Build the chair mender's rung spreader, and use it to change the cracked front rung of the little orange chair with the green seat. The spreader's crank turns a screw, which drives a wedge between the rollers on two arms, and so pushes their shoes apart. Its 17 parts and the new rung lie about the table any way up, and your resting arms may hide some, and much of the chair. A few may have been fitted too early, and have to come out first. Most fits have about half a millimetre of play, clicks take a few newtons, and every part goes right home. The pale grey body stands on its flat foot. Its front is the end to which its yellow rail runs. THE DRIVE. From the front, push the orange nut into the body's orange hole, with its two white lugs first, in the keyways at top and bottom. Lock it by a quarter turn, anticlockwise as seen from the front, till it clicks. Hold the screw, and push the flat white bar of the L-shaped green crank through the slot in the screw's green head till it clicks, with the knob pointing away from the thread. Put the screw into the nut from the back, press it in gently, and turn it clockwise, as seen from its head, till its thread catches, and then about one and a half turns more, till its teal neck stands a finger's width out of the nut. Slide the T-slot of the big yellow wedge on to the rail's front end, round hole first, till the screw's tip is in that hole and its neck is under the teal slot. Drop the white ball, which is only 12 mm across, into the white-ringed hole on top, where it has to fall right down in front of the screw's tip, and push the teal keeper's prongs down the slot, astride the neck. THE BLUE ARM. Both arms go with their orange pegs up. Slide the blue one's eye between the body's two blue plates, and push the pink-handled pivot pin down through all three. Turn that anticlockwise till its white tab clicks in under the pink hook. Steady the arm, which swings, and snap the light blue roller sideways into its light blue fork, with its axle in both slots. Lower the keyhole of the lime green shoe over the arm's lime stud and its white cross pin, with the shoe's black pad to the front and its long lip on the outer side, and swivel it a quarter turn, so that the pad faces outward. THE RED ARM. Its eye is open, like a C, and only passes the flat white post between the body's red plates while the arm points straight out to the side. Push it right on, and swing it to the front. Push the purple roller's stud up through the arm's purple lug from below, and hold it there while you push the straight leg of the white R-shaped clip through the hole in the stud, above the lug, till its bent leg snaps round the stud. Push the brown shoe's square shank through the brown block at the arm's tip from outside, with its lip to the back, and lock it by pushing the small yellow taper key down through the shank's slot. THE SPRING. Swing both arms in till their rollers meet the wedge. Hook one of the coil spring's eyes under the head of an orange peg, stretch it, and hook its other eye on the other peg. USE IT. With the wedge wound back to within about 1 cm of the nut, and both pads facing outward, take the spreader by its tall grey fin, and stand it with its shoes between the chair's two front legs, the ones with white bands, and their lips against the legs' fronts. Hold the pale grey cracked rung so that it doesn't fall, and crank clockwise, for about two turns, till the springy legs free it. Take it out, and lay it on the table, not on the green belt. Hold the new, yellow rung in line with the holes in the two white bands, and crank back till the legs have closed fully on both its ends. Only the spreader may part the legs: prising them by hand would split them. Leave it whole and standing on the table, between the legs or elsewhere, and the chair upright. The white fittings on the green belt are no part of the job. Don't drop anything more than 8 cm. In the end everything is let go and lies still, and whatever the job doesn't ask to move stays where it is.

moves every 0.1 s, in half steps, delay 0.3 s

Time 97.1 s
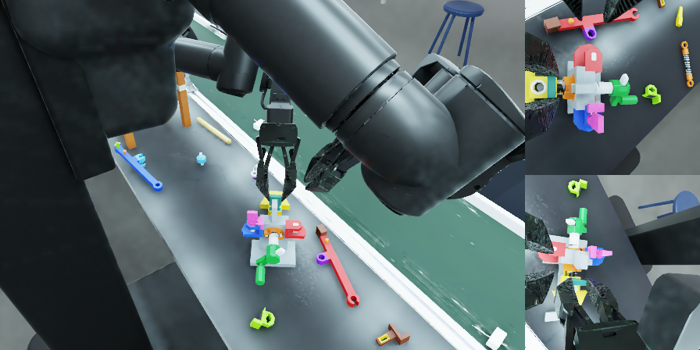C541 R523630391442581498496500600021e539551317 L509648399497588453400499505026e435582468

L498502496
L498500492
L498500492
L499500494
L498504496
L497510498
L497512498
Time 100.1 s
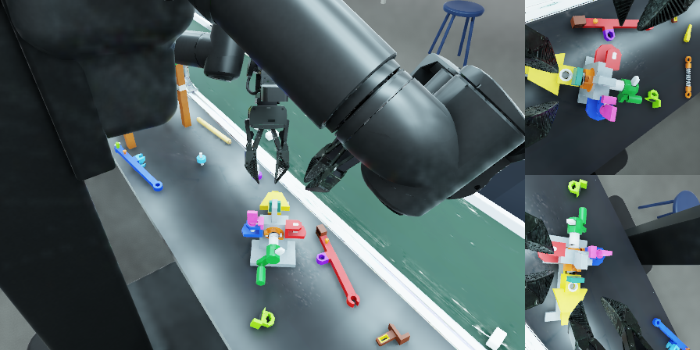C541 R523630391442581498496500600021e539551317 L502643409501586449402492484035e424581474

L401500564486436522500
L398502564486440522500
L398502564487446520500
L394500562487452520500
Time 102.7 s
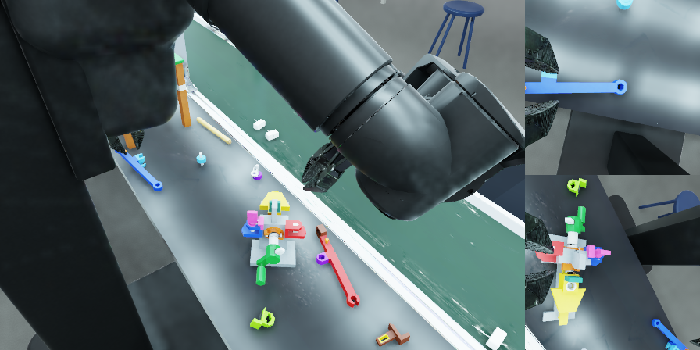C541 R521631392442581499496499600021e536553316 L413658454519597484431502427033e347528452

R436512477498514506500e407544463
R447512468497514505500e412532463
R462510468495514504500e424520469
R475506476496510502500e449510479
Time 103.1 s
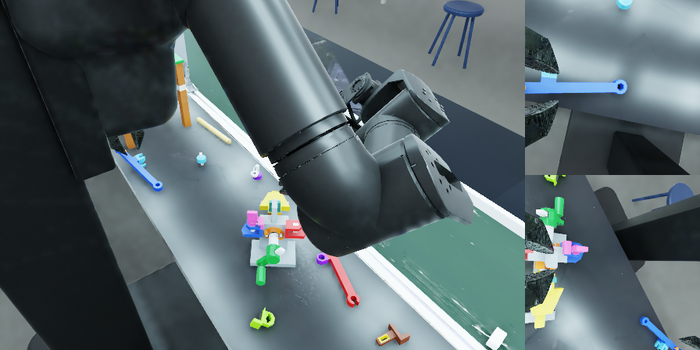C541 R509633391440580502499497600021e523563312 L413658454519597484431502427033e347528452

R486502488e476504489
R495500497
hold
hold
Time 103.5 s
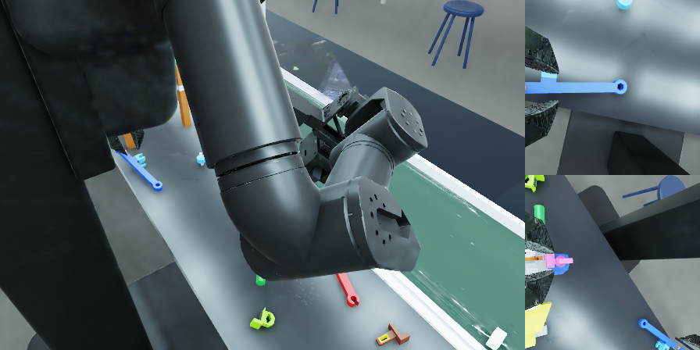C541 R503635385439579505507499600021e511567307 L413658454519597484431502427033e347528452

hold
R486514503502494501500 L503518495
R476528503501488503500 L508534491502498501500
R478522505501492503500e527494510 L511528495
R483518503e533484500 L512522496
R490520493498496499500 L507524500
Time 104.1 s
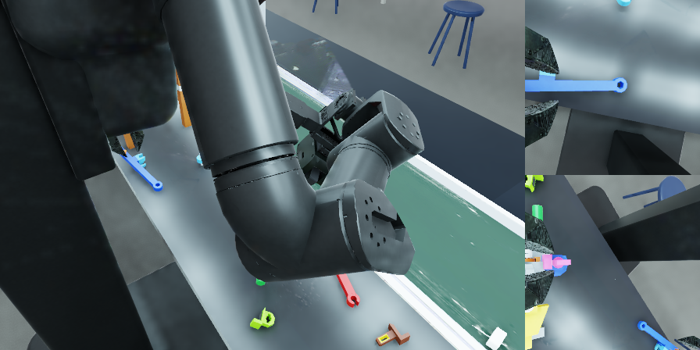C541 R501636385438579504504499600021e511567307 L413660453518597484431501427033e348529452

R485520497 L507524500
R489512502 L507516500
R492510502e519490500 L506512499
R490512501e523486498 L506512499
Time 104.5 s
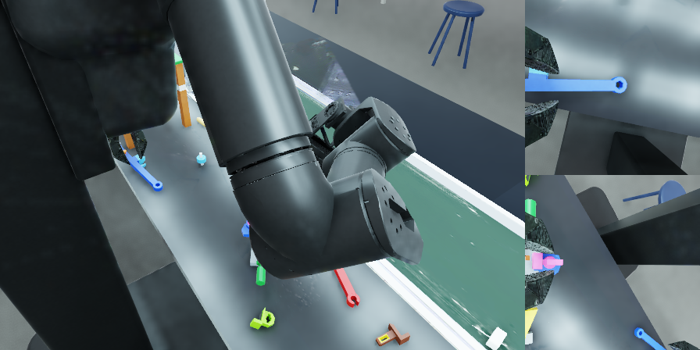C541 R498640386438578502502499600021e514566308 L414664452518597485432501427033e349534451

R494512494 L506514499
R492512497 L507514500
R491512499 L506514499
R491508499 L506510499
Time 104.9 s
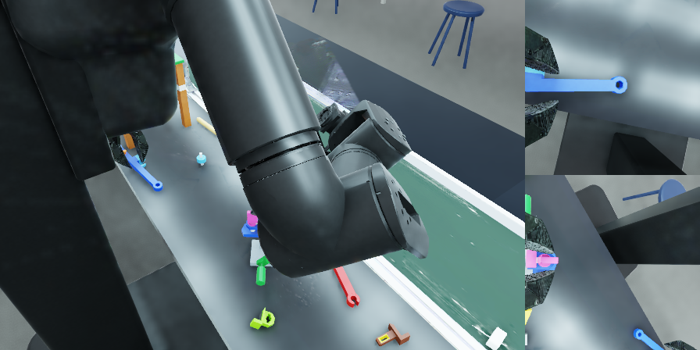C541 R496643386437578502501498600021e516565308 L415668452518597485432501427033e350537451

R494504498 L504504501
R496502499e509494501 L504500501
R497502501500498500478e509494501 L504500501501500498466
R501500498500498500478 L504500501501500498466
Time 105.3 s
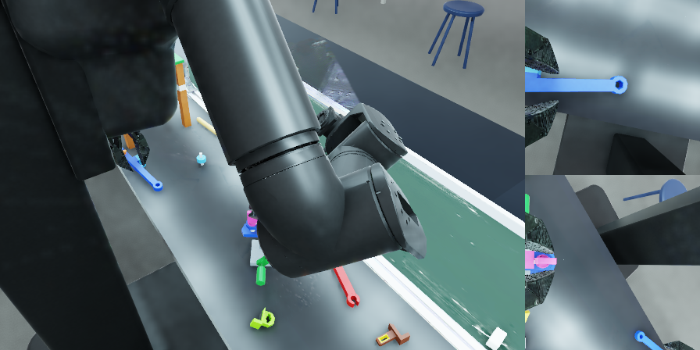C541 R495644386438578502501499600021e516565309 L415670452518597485432501427033e351539451

R501500498500500500486 L503500499500500500475
R501500503500500500493 L502500501500500500484
R501500503500500500493 L502500501500500500484
R499500502500500500493 L500500500500498500484
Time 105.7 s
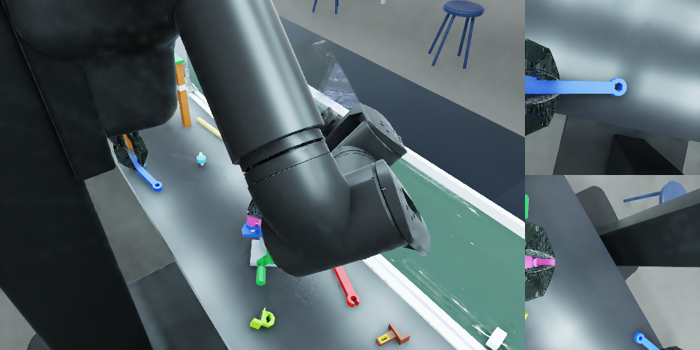C541 R494645386437578501501499600007e517565309 L415670452518597485432502427016e351539451

hold
hold
hold
hold
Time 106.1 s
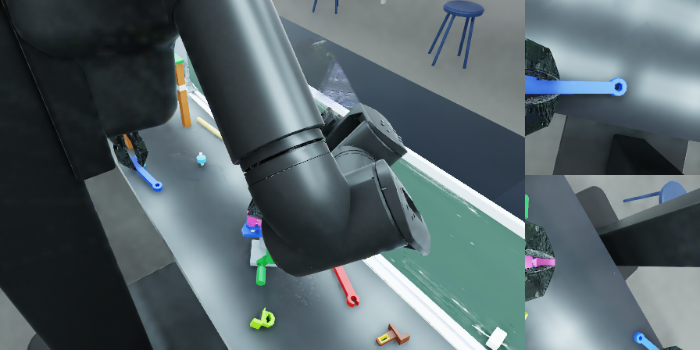C541 R494645386437578501501499600007e516565308 L415670452518597485432502427016e350539451

R501500503500516500493 L500490500
R501500503500532500493 L500478500
R500500500500540500493 L504472498
R500500500501540498493 L507472497
R500500500501538498493 L514474493
R500500500500538500494 L522476488
R500500500500540500493 L528478483
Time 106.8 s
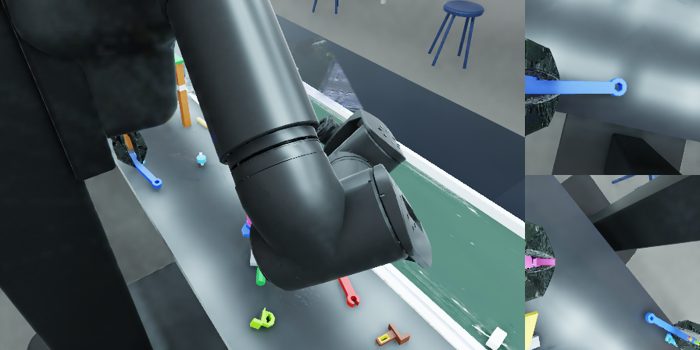C541 R494645386438578512519500598007e514561303 L416667451518597485432501426016e350537450

R500500500500540500494 L529480481
R500500500500540500493 L531480482
R500500500501538498494 L531478482
R500500500501522498494 L522486488
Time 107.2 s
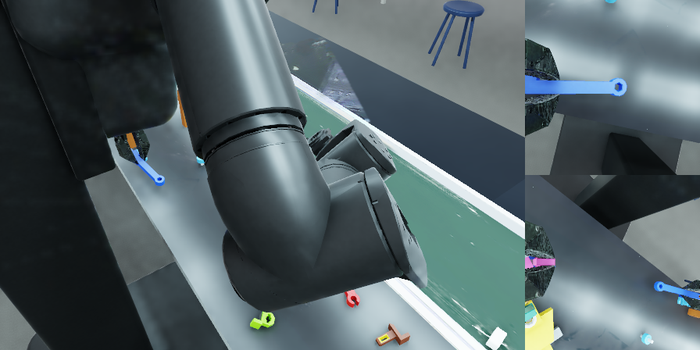C541 R494645386445578530548499588007e509555294 L419662449518597485432501427016e349536449

R498500499500508500493 L512494496
L504498501
hold
L503498499
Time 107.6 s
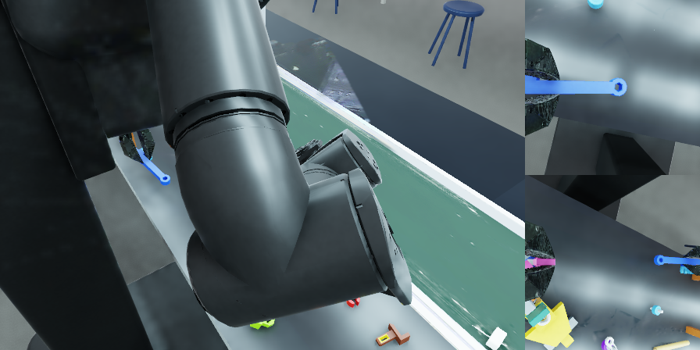C541 R494645386453578541564499576007e504550289 L423659446518597485432501427016e350537448

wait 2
Re474514502
Re447526504
Re433534507
Re430534512
Re424536517
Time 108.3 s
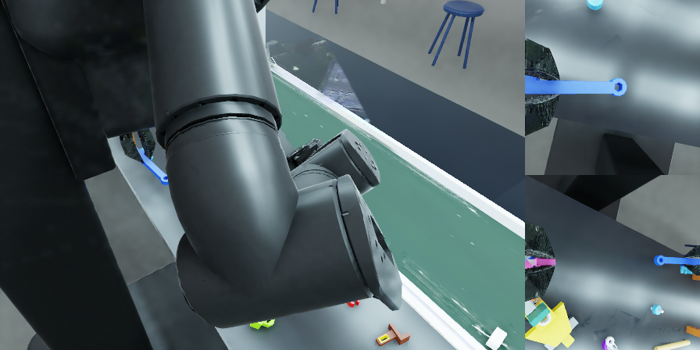C541 R494645386453578541565499576007e501552289 L424659446518597485432502426016e350537448

Re424536522
Re419538528
Re420538534
Re421536539
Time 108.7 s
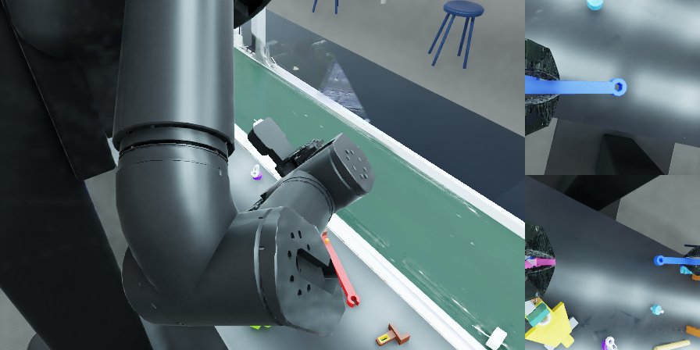C541 R494645386453578541565499576007e490557291 L424659446518597485432502426016e350537448

Re430530538
hold
R501500496
R501502491
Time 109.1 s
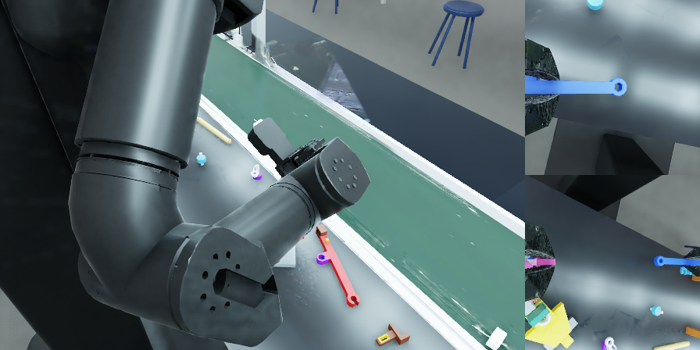C541 R494645387453578541564499577007e478563296 L424659446518597485432502426016e350537448

R501502491
R501502491
R500502493
R501502496
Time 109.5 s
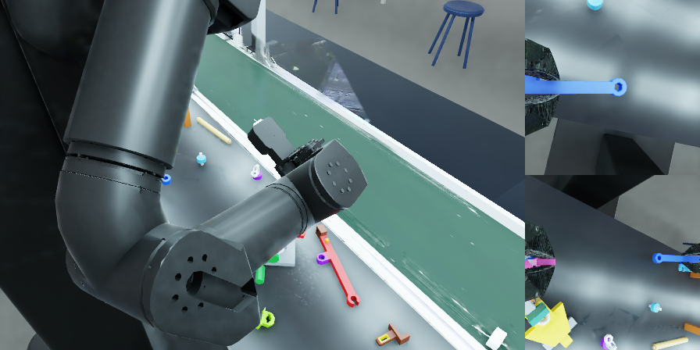C541 R494645387453578542565498576007e474564298 L424659446518597485432502426016e350537448

R501502496
hold
hold
hold
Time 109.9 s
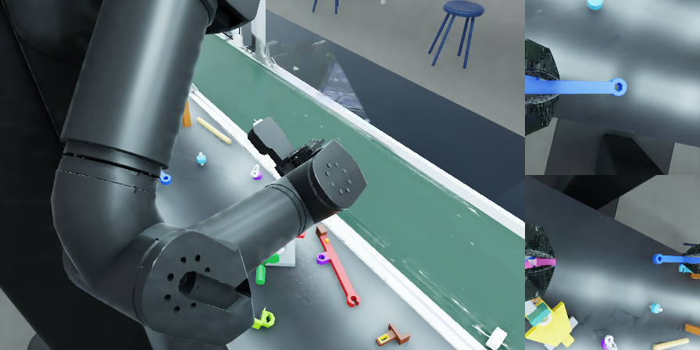C541 R494645387453578542565499576007e473565298 L424659446518597485432502426016e350537448

hold
R503502499500508500494 L507496497
R503502499500514500493 L512492493
R503500499500520500493 L517490489499502497490
R503500499500520500493 L517490492
R503500499500512500493 L512494496
R503500499500512500493 L511494495
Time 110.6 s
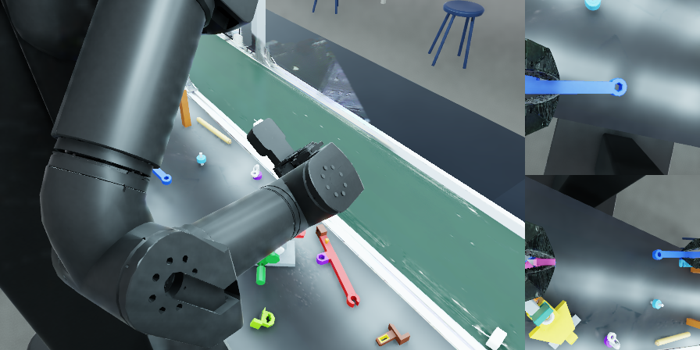C541 R494645387455578544570499572007e470564298 L425658445518597485432502427016e350538447

R503500499500514500493 L511494495
R502500501500516500493 L513492494
R502500501498518499493 L513492494
R503500499498518499493 L514492493
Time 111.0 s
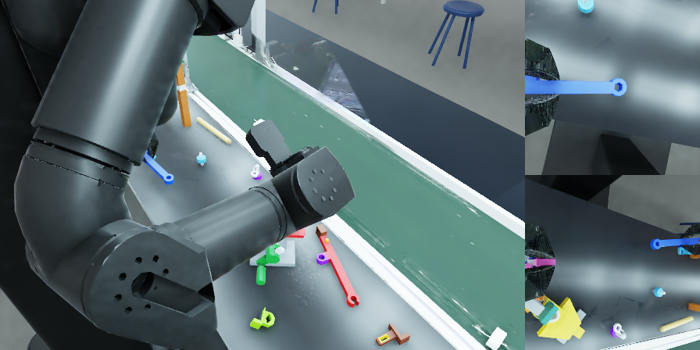C541 R494645387460577549576499565007e465562298 L427656444519597485432502427016e350538447

R503500499500526500493 L511496495
R504500501500536500493 L506498499
R504500501500540500493e450464496
R503500499500542500493e459460490
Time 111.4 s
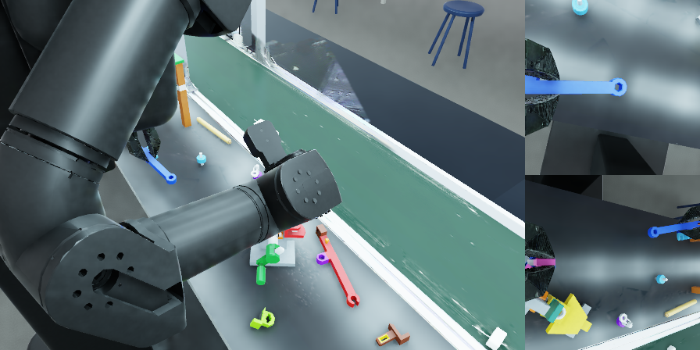C541 R494645387466578553584499555007e459560299 L429655443519597485432502427016e350539446

R501500498499524497493
R499500497498508499493
hold
hold
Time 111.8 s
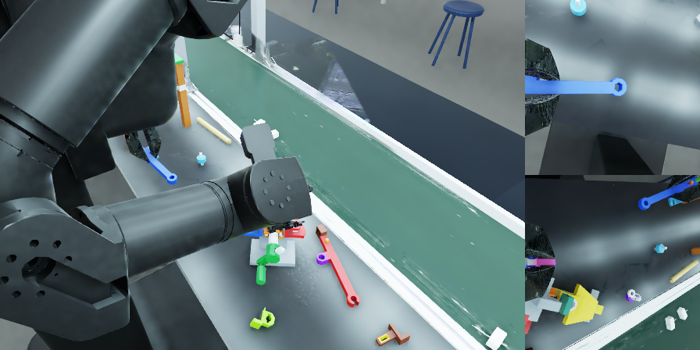C541 R495645387480578560595499532007e450554299 L429655443519597485432502427016e350539446

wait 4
R499498504
R494498506
R496492507e515488481
R497486505e521486475
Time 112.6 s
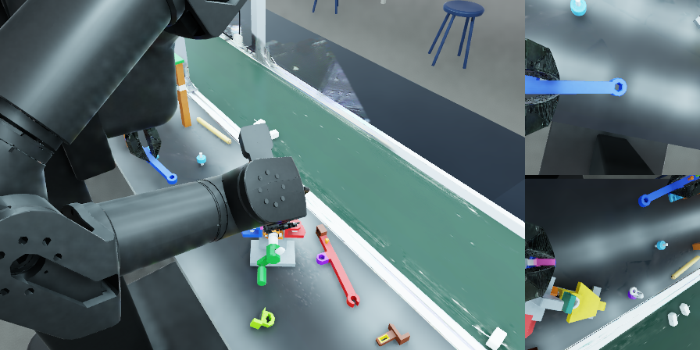C541 R495645387481578560595500531007e449553298 L429655443519597485432502427016e350539446

R495484504
R497484505
R497484505
R497486505e510490488
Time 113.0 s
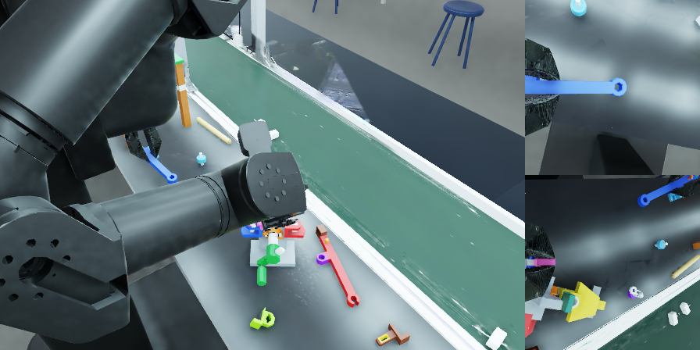C541 R494643387482579559595499530007e451552296 L429655443519597485432502427016e350539446

R497486505e513490484
R497484505
R497486505
R497484505
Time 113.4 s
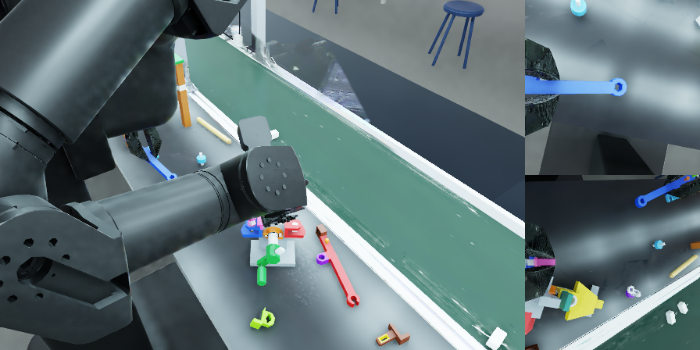C541 R494641387482579559595499530007e452550294 L429655443519597485432502427016e350539446

R497482505
R497486505
R497486505
R498482503
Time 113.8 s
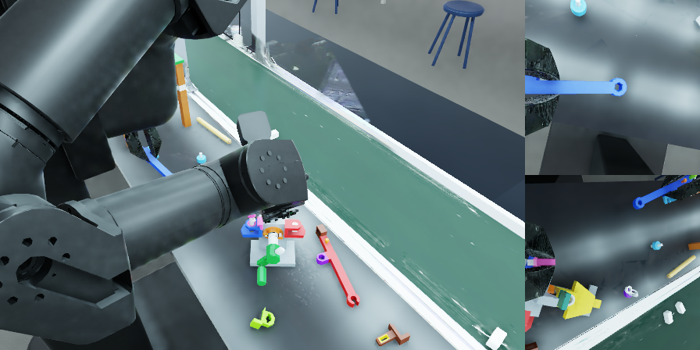C541 R494639387482579559595499530007e452549293 L429655443519597485432502427016e350539446

R498484503e505492492
R493486503e505490492
R493486503
R492488504
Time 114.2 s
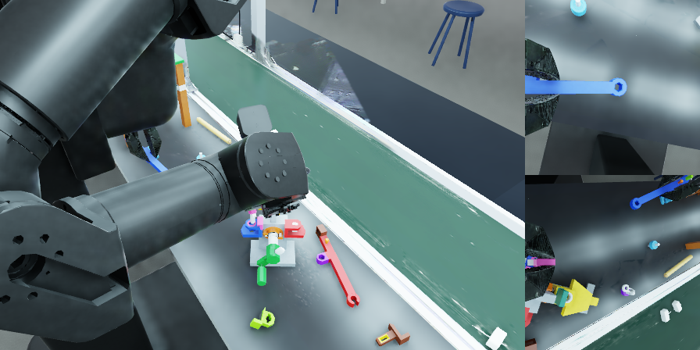C541 R495636387483579559595499530007e452548293 L429655443519597485432502427016e350539446

R493494503
R493496503
R494498501
R494498501
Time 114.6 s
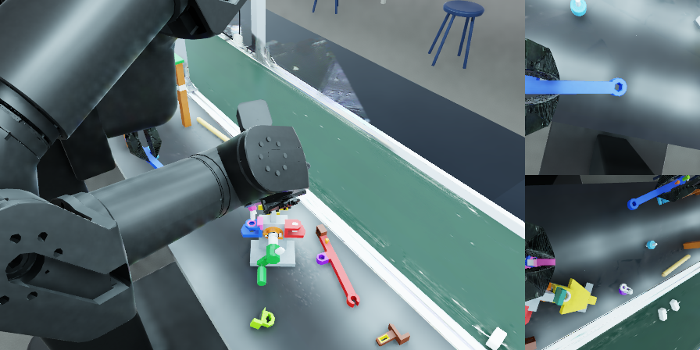C541 R495634387483579559595498530007e453547292 L429655443519597485432502427016e350539446

R493498503
R493498503
R493498503
R496498502
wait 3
L483462515484496487490
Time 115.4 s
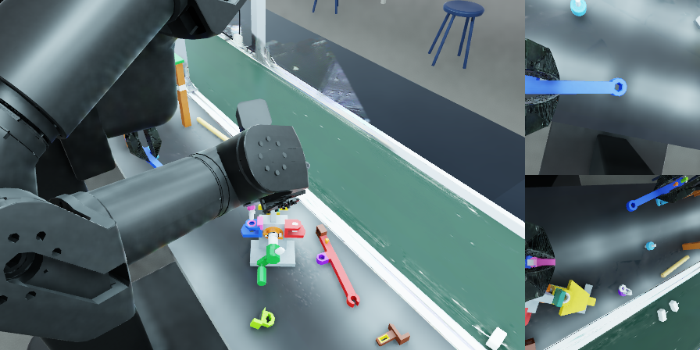C541 R494634387482578560595499530008e452547292 L429655443519597485432502427016e350537447

L467422531469494475490
L443406558469496475490
L434410557465496477490
L454410544461492486490
L479410532456492495490
L535438494461496512490
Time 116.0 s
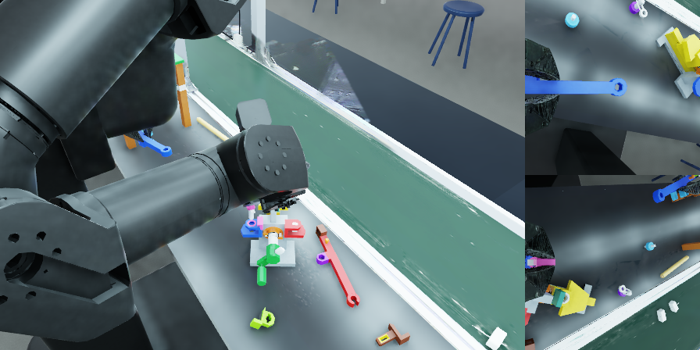C541 R494634387482578560595499530008e452547292 L426638446538585463435497424016e346520454

L571474472471502529490
L602484443478508526490
L602500443484510521490
L598516438489510517490
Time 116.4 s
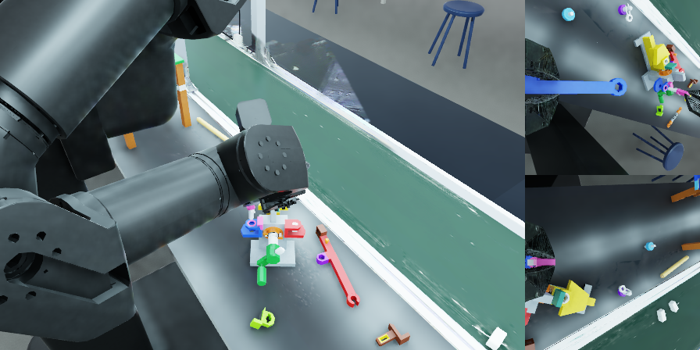C541 R494634387482578560595499530008e452547292 L426624449539572443441472425016e349515463

L592522443494510513490
L557514468500510507490
L545520482505508503490
L539522480505508503490
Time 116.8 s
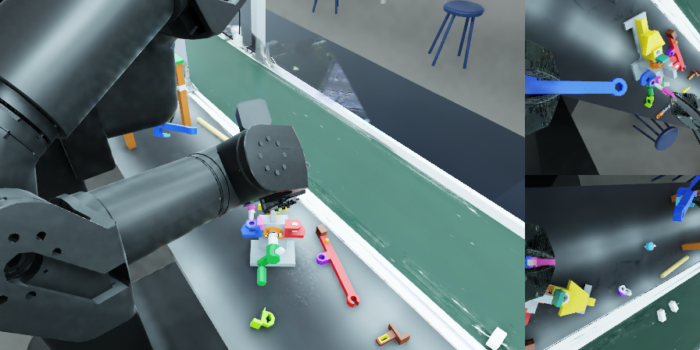C541 R494634387482578560595499530008e452547292 L446626437525570433444454431016e361529486

L564530465506512502490
L584544452516518494490
L597548439522524485490
L586556439531532475490
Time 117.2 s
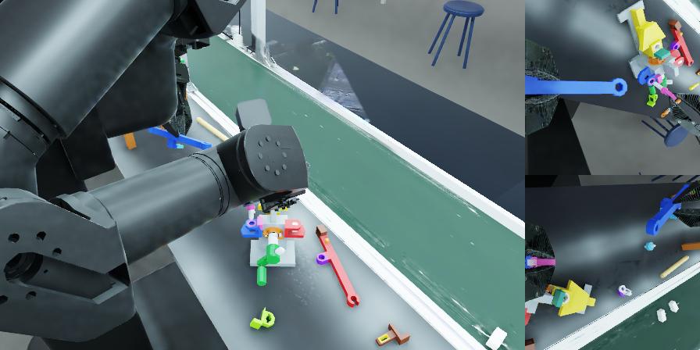C541 R494634387482578560595499530008e452547292 L454631432516573434443453433016e375542495

L574564439537536469490
L560570434541538470490
L560572434543538468490
L531542456524526482490
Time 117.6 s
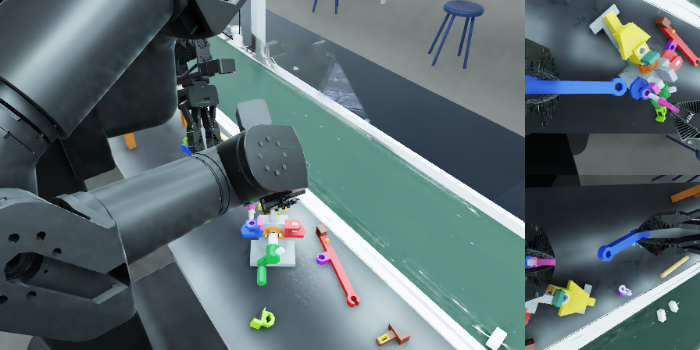C541 R494634387482578560595499530008e452547292 L471642423516584448426475437016e392565489

L502514482507510497490
L499504504
hold
hold
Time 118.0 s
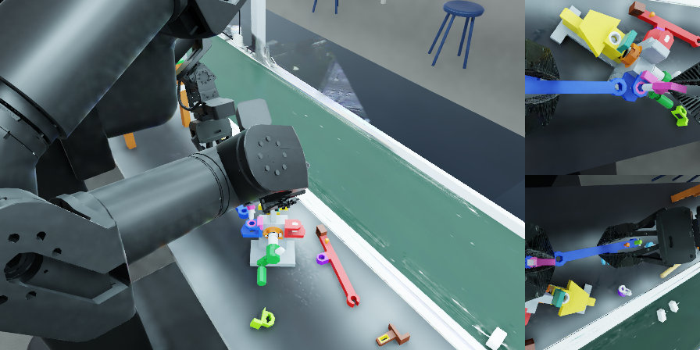C541 R494634387482578560595499530008e452547292 L481652413522590463413501451016e407574484

hold
L502506497
L503512495
L504514493
L502510494
L499504494
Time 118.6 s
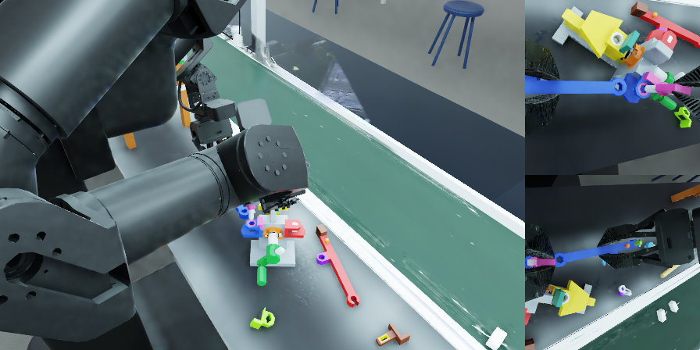C541 R494634387482578560595499530008e452547292 L481653413522591464413501450016e408574484

L498502496
hold
hold
hold
